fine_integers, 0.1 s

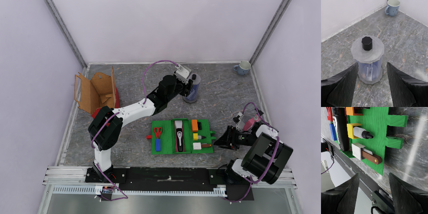R 148 -259 69, 31 75 -58, 1 -62 -79, 49. L 418 -110 221, 73 -67 -16, -68 -74 0, 48. Camera -153 -5 970, 50 4 -87, 2 -100 -4
14830,-25947,6888,-22117,1626,-3619,4950,41826,-10972,22060,19514,-7628,16577,4781

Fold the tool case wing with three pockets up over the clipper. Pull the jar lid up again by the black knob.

14840,-25954,6892,-22116,1638,-3613,5008,41933,-11187,22841,19170,-7477,16886,4828
